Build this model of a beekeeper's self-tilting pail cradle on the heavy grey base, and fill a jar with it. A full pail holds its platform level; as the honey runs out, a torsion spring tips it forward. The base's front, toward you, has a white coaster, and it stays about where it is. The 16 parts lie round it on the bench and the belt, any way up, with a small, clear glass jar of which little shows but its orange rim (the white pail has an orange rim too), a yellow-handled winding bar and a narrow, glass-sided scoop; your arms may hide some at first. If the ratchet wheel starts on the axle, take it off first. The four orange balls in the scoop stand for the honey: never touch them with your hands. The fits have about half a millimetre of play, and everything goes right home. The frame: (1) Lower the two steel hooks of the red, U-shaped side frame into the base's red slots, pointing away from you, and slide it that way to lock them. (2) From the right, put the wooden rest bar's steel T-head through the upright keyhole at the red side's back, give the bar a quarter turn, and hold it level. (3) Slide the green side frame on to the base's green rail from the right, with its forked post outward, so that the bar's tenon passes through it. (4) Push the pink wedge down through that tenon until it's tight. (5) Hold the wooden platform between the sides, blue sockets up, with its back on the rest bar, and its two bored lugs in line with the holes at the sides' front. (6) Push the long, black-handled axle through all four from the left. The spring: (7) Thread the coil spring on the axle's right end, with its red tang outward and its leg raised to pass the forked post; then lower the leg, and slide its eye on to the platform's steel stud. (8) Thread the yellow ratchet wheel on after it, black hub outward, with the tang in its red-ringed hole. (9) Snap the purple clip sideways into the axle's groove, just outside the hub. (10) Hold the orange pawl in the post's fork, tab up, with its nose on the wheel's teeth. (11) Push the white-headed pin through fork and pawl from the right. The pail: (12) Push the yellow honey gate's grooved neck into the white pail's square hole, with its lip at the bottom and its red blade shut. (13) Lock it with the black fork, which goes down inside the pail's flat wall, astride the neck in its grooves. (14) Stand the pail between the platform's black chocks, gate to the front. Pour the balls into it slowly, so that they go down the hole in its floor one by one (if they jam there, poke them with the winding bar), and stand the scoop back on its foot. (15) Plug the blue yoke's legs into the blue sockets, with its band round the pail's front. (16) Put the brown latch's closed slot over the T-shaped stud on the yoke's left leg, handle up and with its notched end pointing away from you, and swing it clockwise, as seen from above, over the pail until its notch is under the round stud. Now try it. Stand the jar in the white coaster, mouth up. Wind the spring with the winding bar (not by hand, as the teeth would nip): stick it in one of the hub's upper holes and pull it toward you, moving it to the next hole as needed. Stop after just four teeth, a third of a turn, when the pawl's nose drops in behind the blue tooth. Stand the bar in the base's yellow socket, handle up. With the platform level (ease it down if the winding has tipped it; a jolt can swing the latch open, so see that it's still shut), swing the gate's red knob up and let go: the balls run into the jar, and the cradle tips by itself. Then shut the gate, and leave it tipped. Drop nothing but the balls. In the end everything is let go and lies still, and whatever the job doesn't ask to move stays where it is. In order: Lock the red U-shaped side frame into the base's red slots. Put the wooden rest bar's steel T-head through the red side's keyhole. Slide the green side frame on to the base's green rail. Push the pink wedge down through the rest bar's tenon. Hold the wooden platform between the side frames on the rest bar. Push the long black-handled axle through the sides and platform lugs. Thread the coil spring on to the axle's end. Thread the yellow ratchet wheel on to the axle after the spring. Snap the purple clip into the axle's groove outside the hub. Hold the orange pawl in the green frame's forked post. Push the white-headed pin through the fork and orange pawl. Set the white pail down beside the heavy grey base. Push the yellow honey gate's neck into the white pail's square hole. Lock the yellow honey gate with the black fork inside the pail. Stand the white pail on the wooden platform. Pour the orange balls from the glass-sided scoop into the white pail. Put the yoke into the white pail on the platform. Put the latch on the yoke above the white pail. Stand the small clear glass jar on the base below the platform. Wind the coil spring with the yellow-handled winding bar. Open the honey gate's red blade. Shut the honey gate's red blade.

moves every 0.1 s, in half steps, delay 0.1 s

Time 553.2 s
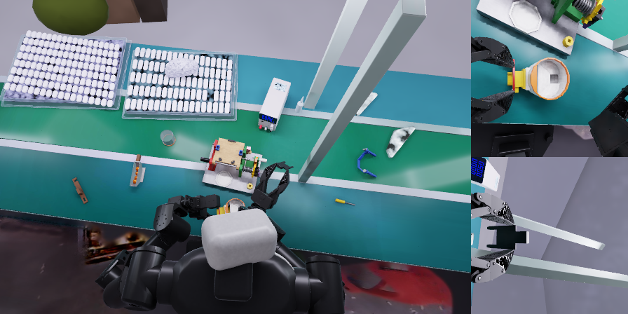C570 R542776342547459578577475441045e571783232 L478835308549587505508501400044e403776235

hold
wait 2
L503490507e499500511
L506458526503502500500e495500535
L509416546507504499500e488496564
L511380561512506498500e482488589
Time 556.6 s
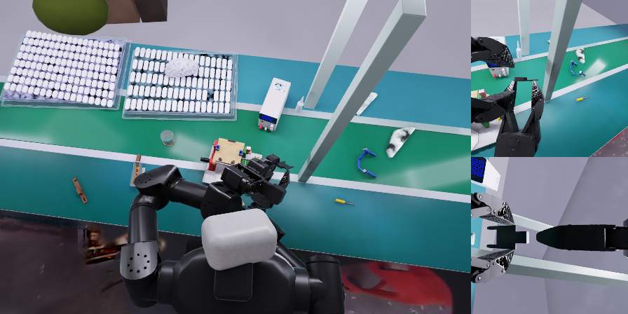C570 R543776343548460578576475440045e570783231 L533765336553576538464561429044e431749307

L511514507500500500480
L511520507500500500483
L509518505497500500493
L508516504
L507508505
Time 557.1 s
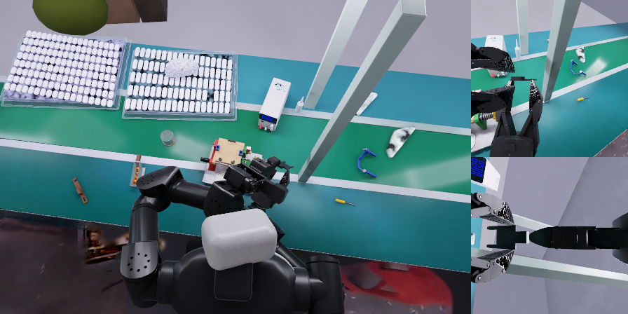C570 R543776343548460578576475440045e570783231 L535768338553576537464560429024e432751306

L507508505
L507508505
L507508505
L505508503
L505506503
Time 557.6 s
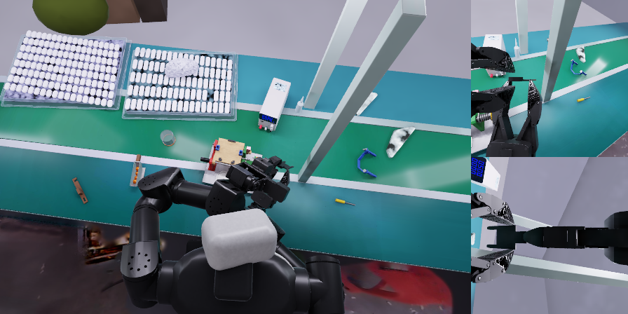C570 R543776343548460578576475440045e570783231 L537770339553576537464560429024e433752305

L505506503
L505506503
L504506502
L504506502
L505506503
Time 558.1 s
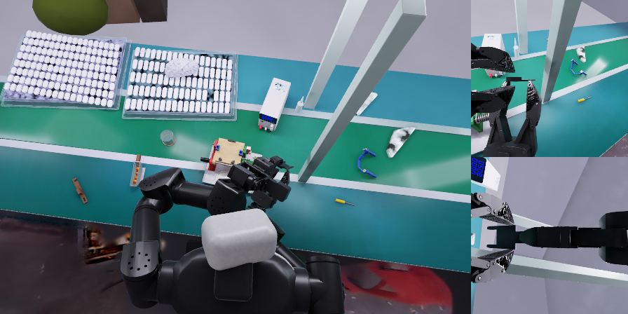C570 R543776343548460578576475440045e570783231 L538772340553576537464560429024e434753305

L505506503
L503504500
L503504500
L504506502
L505506503
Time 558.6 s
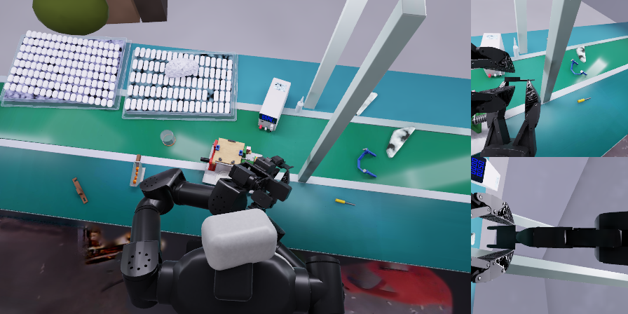C570 R543776343548460578576475440045e570783231 L539773340553576537464560429024e434754304

L504506502
L501502502500500500476
L500502500500500500476e498494504
L500500500500500500483
L500500500500500500492
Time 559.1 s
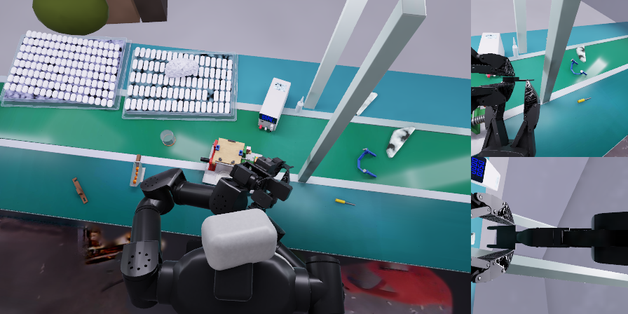C570 R543776343548460578576475440045e570783231 L540773341553576537464560429009e434754305

L500500500500500500492
L500500500500500500492
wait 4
R497500500500500500514
R497500500500500500514
R499500498500500500513
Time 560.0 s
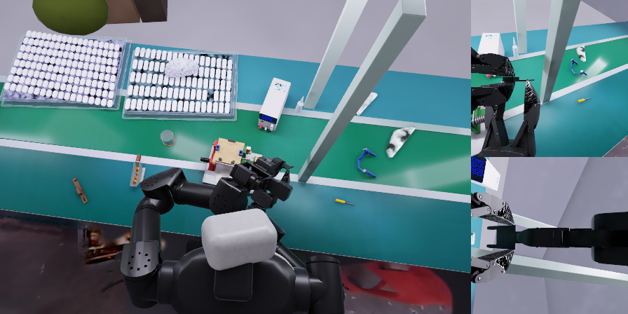C570 R543776343548460578576475440049e570783231 L540773341553576537464560429009e434753305

R503502500500500500506
R503500500
hold
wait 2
R500490503
R497478503
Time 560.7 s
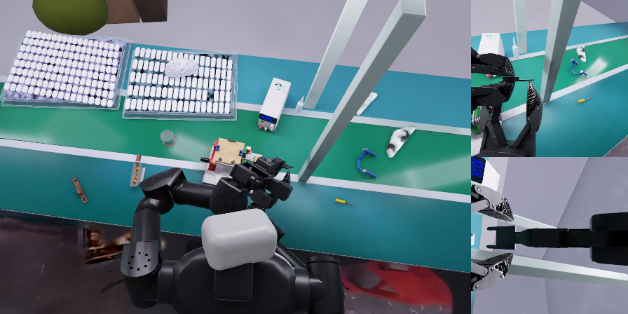C570 R542775343548460578577475440058e570784231 L540773341553576537464560429009e434753305

R494470502
R496476501e482502484
R494476502e478502482
R498476501
R497470503
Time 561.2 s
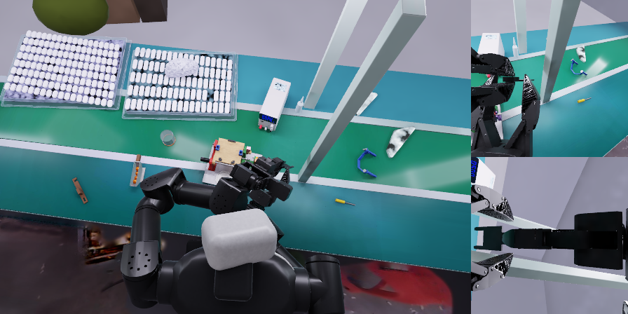C570 R541769343548460578577475441058e568784229 L540773341553576537464560429009e434753305

R497476503
R498488501
hold
hold
hold
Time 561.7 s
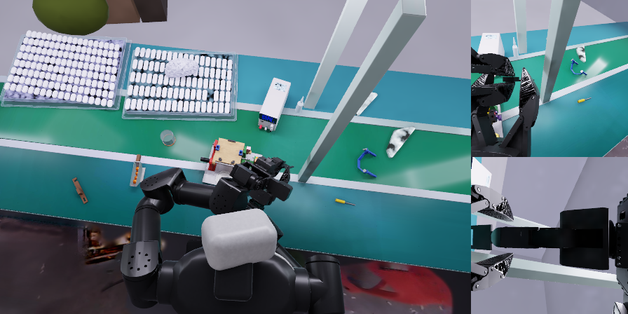C570 R540766344548460578576475440058e567784229 L540773341553576537464560429009e434753305

R501508492 L501496507
R504516486 L501490514
R505524483 L502484522
R504524486 L504484520
R503522487 L504486517
R503520487 L504486515
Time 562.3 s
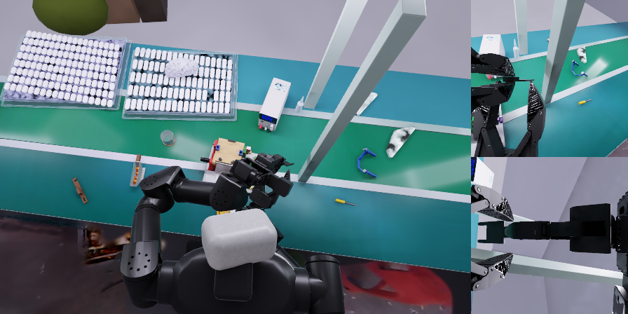C570 R541769341548460578576476440058e568784227 L540772343553576537463560429009e434752306

R502516490 L503488513
R504514492e492498483 L504490512
R504514492e491498482 L504490512
R505518491 L504488512e499484511
R504514492 L503490510e498482510
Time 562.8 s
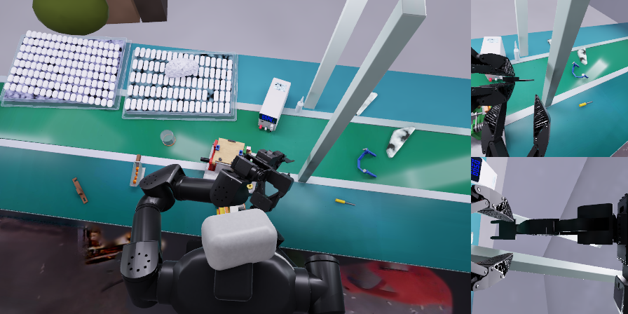C570 R542772338548460578577476440058e567783224 L541770346553576536463560429009e435751307

R503510495 L500492513
R503510495 L500496510
R503510495 L500494510
R503510495 L502492509
R503510495e493498488 L502492509
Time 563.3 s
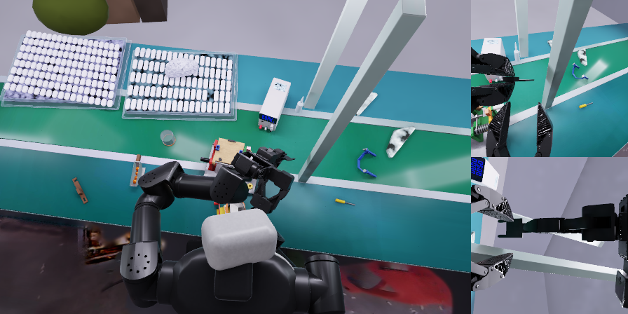C570 R542774337548460578577476440058e568783224 L540769348553576537463560429009e435749308

R502510493e493498488 L503492507
R505512493 L503490507
R503510495 L503490507
R503510495 L503492507e498484507
R503510495 L503492507e498484510
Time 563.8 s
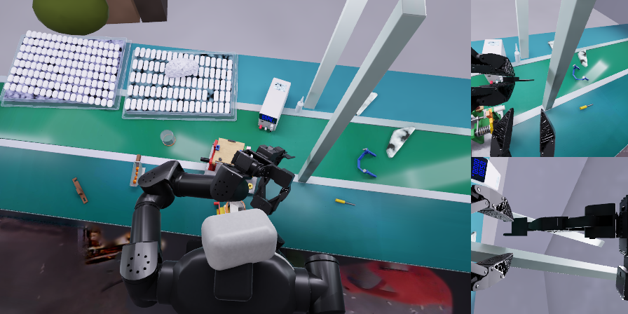C570 R542775336548460578577476440058e567783222 L541768349553576537463560429009e435748308

R503510495 L500492510
R503510495 L499496508
R502506496 L499498506
R502504499e494500492 L501496504
Re494500492 L501496504
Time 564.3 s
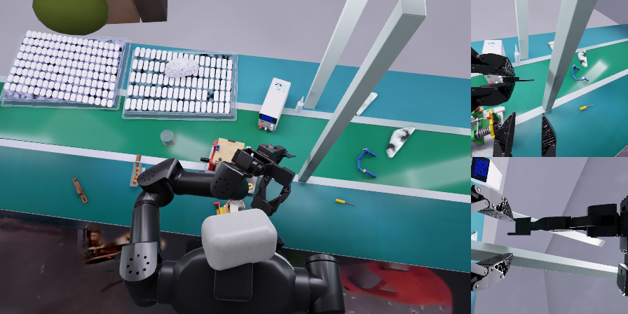C570 R542776335548460578577476440058e567783221 L541767350553576537463560429009e435746309

R504504499 L501496504
R502504499 L501496504
L501496504
hold
hold
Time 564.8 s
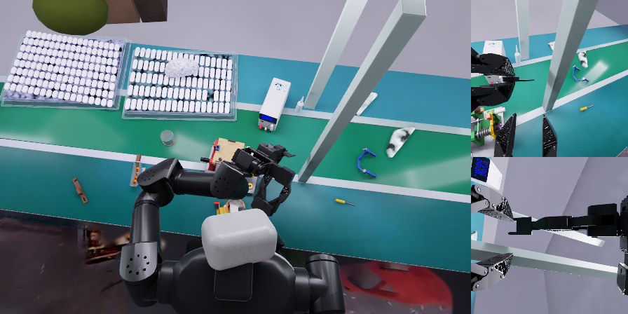C570 R543777335548460578576476440058e567782221 L541767350553576537463560429009e435746309

R498502504499498498500e506500501
R484504515492488493500e523498507
R465508530486474486500e550492514
R449514539479464481500e569486522
R438528537473456476500e585480529
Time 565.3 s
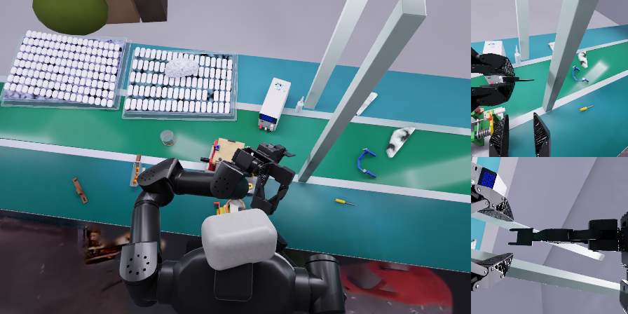C570 R538779340535464586581466453058e573781223 L541767350553576537464560429009e435746309

R426548526466448471500e599468533
R425572506458444464500e607456537
R434598482451444462500e610444537
R451618452445446460500e607432537
R478632425440450458500e600422535
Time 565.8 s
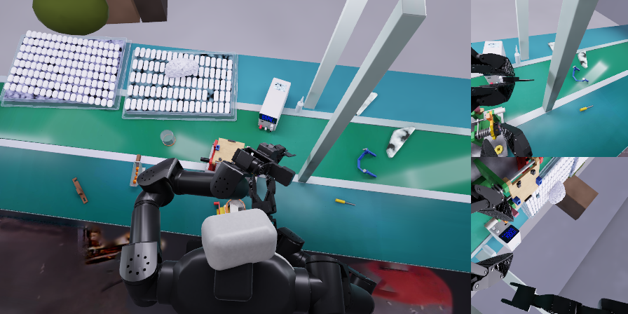C570 R520799341484499599575435511058e597771230 L541767350553576537464560429009e435746309

R508632401439454459500e591416530
R536624386440462461500e579416524
R554606382445470464500e564420518
R558582391453478471500e547430513
R553556413464486478500e533446509
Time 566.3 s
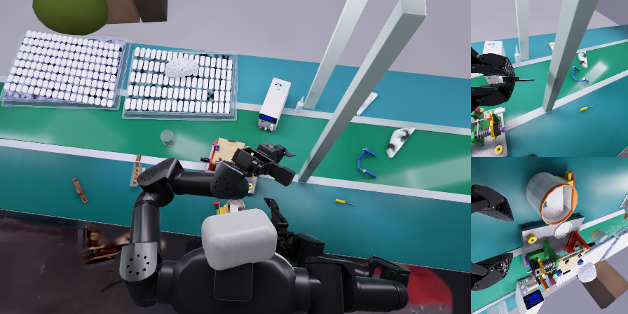C570 R526832315463557573538437568058e617752237 L541767350553576537464560429009e435746309

R536530445480492488500e519466505
R514508479492496496500e508484501
R503502495
hold
hold
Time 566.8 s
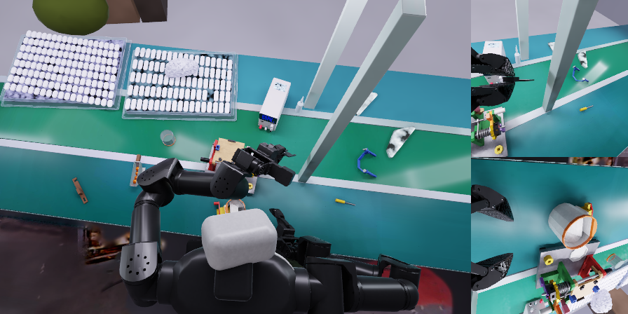C570 R532838306464569563530444578058e621746238 L541767350553576537464560429009e435745310

hold
L498506494503504503492e496498501
L496520480504514512492e487488506
L486544457507528525492e472474510
L469566440509542536492e459462513
L445586429506550546492e449452513
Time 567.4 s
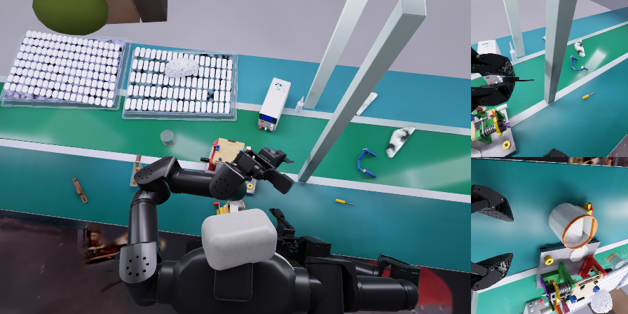C570 R532838306464569563530444578058e621746238 L540772344550581533447558438009e431742311

L416600421503552552492e442444511
L388606418500552554492e438440506
L365604416494550553492e436438500
L355590419486546550492e438442496
L354572425484538544492e442446492
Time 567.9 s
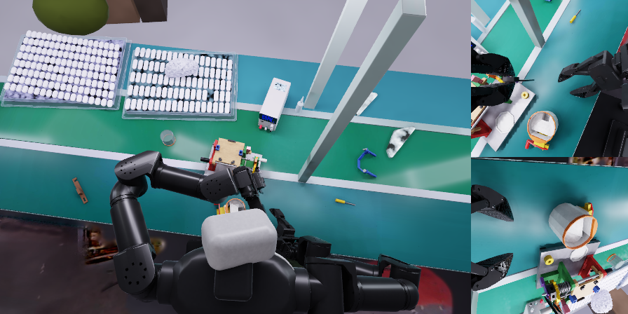C570 R532838306464569563530444578058e621746238 L512798320518598511405520477009e417728312

L369552436485530535492e450456489
L395536446486522527492e463466489
L435520468491512515492e477480493
L472508487497504505492e489492496
L491502495
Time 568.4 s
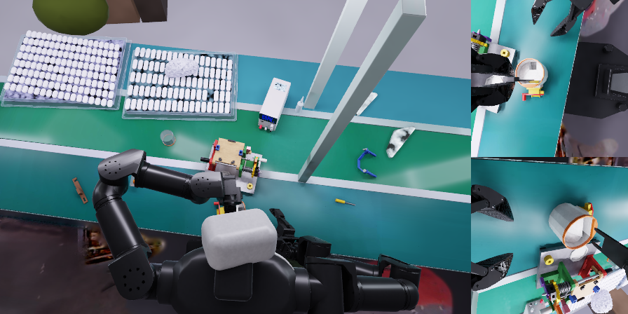C570 R532838306464569563530444578058e621746238 L492806310500600500400500493009e408720311

L496502498
L496502498
L496502498
L496502498
L496502498
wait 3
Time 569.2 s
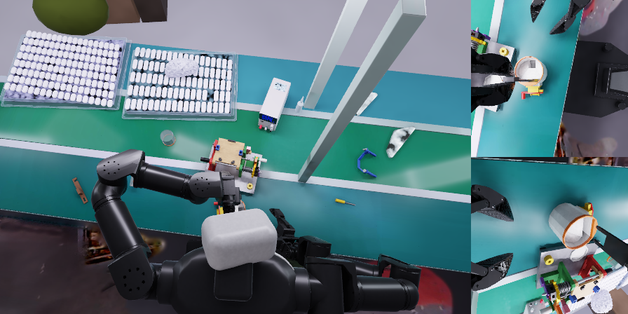C570 R532838306464569563530444578058e621746238 L491806310500600500400500493009e408720310

hold
L500510500
L500520500501500502492
L500526500503502503492
L502526499
L500518500
L497516500
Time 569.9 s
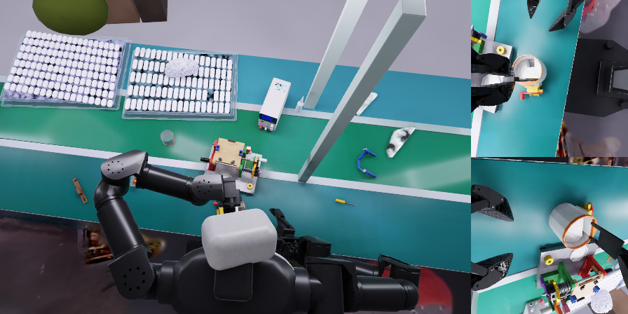C570 R532838306464569563530444578058e621746238 L491810309499600501400499494009e409721311

L498516501
L496518501
L496516501
L497514500
L496512501
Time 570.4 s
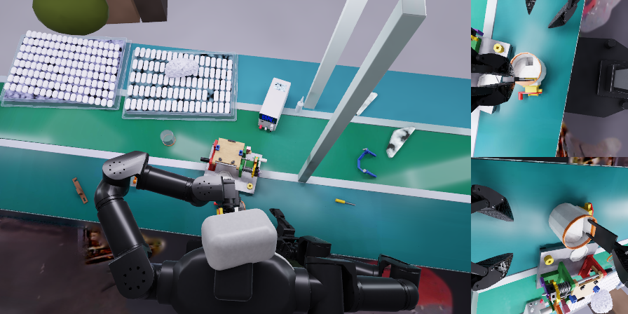C570 R532838306464569563530444578058e621746238 L490814309499600501400499494009e409723310

L496512501
L497512500
L497512500
L498510501
L498510501
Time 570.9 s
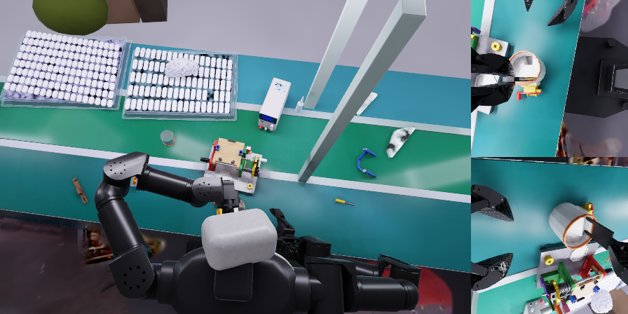C570 R532838306464569563530444578058e621746238 L490816309499600501400499494009e409724310

L500510500
L500508500
L500508500
L501510502
L500510500
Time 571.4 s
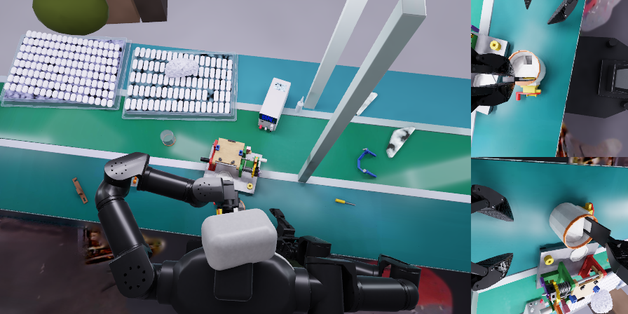C570 R532838306464569563530444578058e621746238 L490818309499600501400499493009e409724310

L500510500
L500510500
L501510502
L503506500
hold
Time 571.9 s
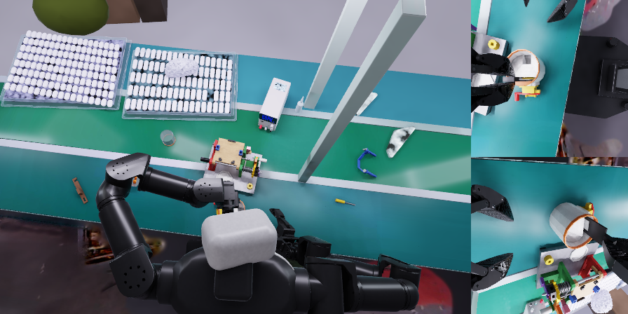C570 R532838306464569563530444578058e621746238 L490820309499600501400499493009e409725310

hold
hold
L500504500
L500508500
L500508500
L500506500
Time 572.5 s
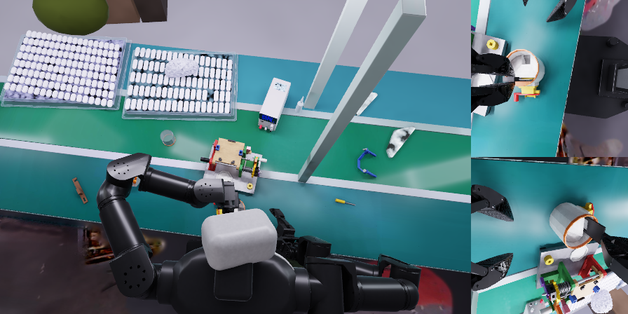C570 R532838306464569563530444578058e621746238 L490821309499600501400499494009e410726310

L501506502
L501508502
L500510500
L500508500
L500506500
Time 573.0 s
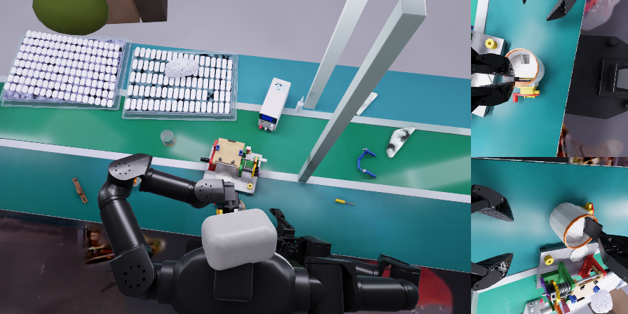C570 R532838306464569563530444578058e621746238 L490823309499600501400499494009e410727310

L501506502
L500508500
L500508500
L500504500
hold
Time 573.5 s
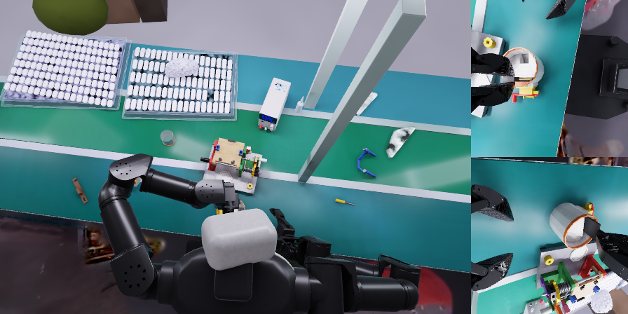C570 R532838306464569563530444578058e621746238 L490824309499600501400499493009e410727310

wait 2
L501504502
L501508502
L500510500
L500508500
L500506500
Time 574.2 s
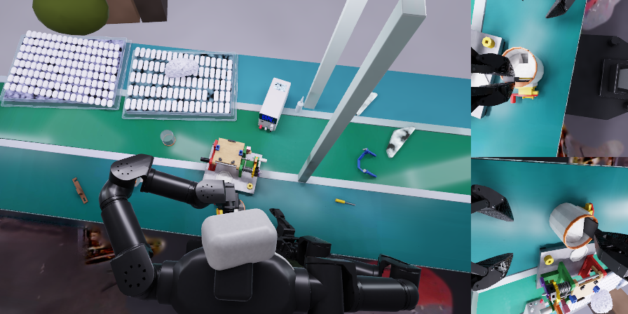C570 R532838306464569563530444578058e621746238 L490826310499600501400499493009e411728310

L500508500
L500508500
L499508498
L500508500
L500508500
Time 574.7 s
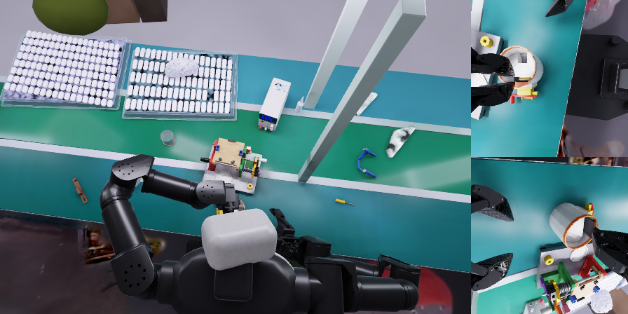C570 R532838306464569563530444578058e621746238 L490827310499600501400499493009e411729310

L500508500
L500508500
L500506500
L499504498
L499504498
L499504498
L499504498
L499504498
L499504498
L499504498
L499504498
L499504498
L499504498
L499504498
L499504498
L499504498500500500514
L499504498500500500509
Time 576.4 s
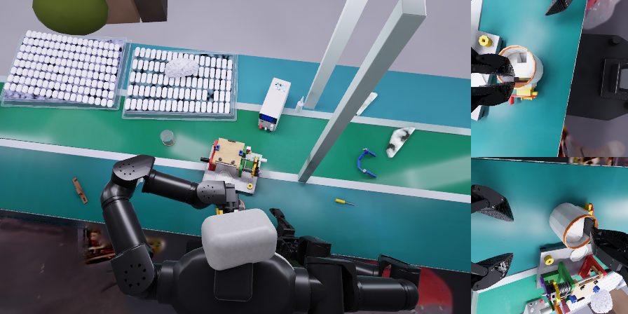C570 R532838306464569563530444578058e621746238 L490828310499600501400499494009e411729310

L499504498500500500507
hold
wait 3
L500488500
L500476500
L501466502
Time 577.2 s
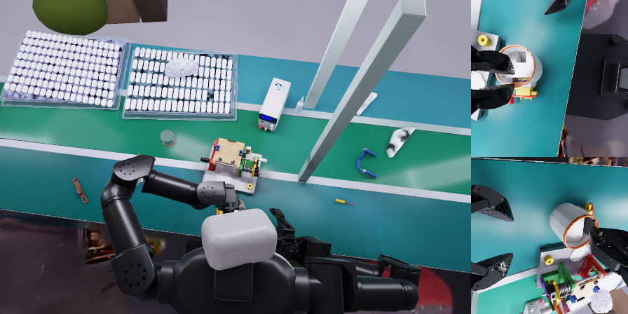C570 R532838306464569563530444578058e621746238 L490827309498600501400498494016e411729310

L503466503
L501466502
L501468502
L501478502
L501490502
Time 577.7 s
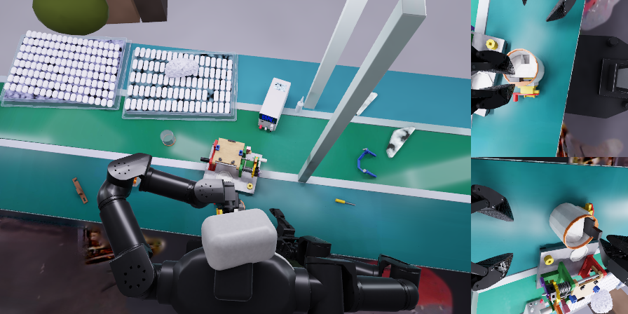C570 R532838306464569563530444578058e621746238 L490821309499600501400499494016e410726310

hold
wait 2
L505492503501502502500e504502502
L516482510504506502500e514510504
L523482512504508502500e517512505
L515490506e513508503
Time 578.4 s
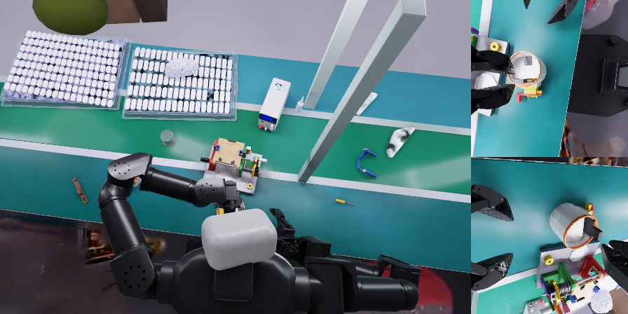C570 R532838306464569563530444578058e621746238 L492818311497600503400497497016e411726311

L507498502
hold
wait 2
L530514502499500498500e525518505
L584534499493494495500e566552508
L600538494492492493500e579562506
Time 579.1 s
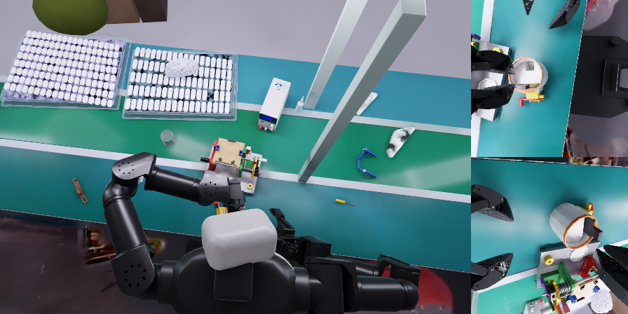C570 R532838306464569563530444578058e621746238 L499820312498600502400498496016e415729311

L561522492496496495500e545536502
L516506497
hold
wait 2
L500512500
L500524500
